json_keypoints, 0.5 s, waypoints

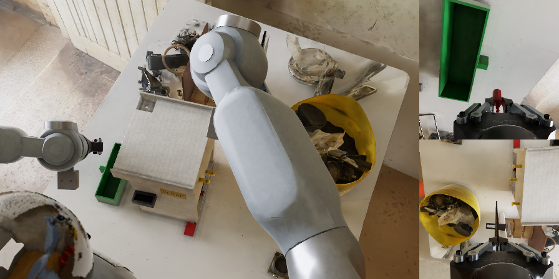R 469 -72 416, 38 6 -92, -21 98 -2, 4. L 376 304 53, 42 22 -88, -46 89 0, 17. Camera 43 -229 1156, 40 22 -89, 47 -88 0
{"right": {"points": [423.9, -79.1, 526.4, 471.8, -83.3, 415.8, 466.9, -59.9, 415.4]}, "left": {"points": [326.2, 278.5, 158.8, 367.7, 320.7, 52.8, 384.5, 288.2, 52.8]}}

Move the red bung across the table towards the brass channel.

{"right": {"points": [474.3, -34.2, 532.5, 521.7, -34.4, 421.8, 517.8, -14.8, 421.9]}, "left": {"points": [305.9, 267.7, 192.6, 341.9, 291.1, 80.1, 352.6, 274.2, 81.8]}}
